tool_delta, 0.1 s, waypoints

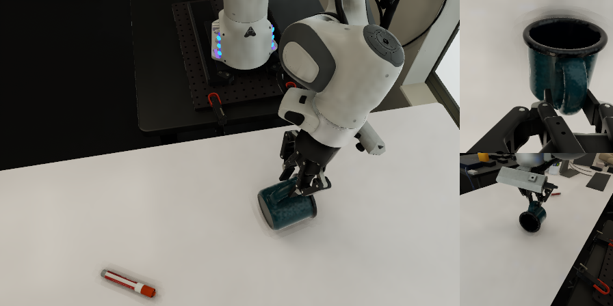R 120 689 398, -27 96 -10, 37 0 -93, 37. Camera 816, 0 82 57, 100 0 0

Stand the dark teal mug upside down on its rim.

R500499501501518502501
